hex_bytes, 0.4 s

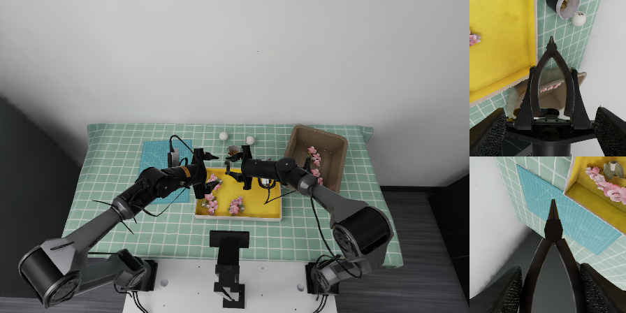R -23 741 410, -76 53 37, 3 61 -79, 46. L -72 678 360, 54 68 50, -1 -58 81, 70. Camera 926, -1 86 52, 100 1 0

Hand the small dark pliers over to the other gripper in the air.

7F57FD7FD800800800B3D8008008008008008004A5
